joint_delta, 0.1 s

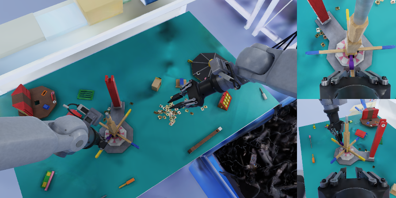R joints -113 -48 56 94 80 11 -52, 466 -103 243, 0 72 -69, 100 3 3, 23. L joints -61 -57 127 -115 -121 22 -13, 413 154 81, 18 -17 -97, -67 -75 1, 11. Camera 167 11 906, 45 -5 -89, -12 -99 0

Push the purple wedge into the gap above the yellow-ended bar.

R500500500500500500500501 L500500500500500500501489
